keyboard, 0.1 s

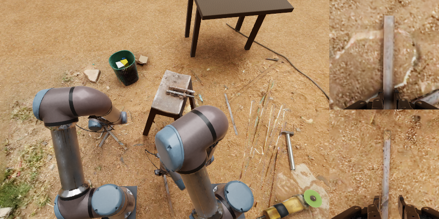R -3 1148 248, -3 100 -6, 97 5 23, 33. L -447 1205 599, -9 100 -2, 70 8 71, 19. Camera 806, -1 85 52, 100 1 0

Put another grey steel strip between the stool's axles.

L> x18
